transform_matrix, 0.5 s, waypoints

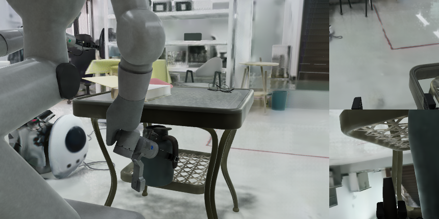R 284 -292 132, 84 -31 -45, 38 92 8, 15. L 571 215 535, 96 -16 -23, -16 -99 3, 70. Camera -695 -595 500, 93 32 -18, 33 -95 0
right matrix: -0.392 0.384 0.836 0.284 0.243 0.920 -0.308 -0.292 -0.887 0.082 -0.454 0.132; gripper: 0.015
left matrix: 0.232 -0.162 0.959 0.571 -0.005 -0.986 -0.165 0.215 0.973 0.033 -0.229 0.535; gripper: 0.070

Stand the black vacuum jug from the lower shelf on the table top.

right matrix: -0.378 0.380 0.845 0.289 0.250 0.920 -0.302 -0.288 -0.891 0.098 -0.442 0.136; gripper: 0.000
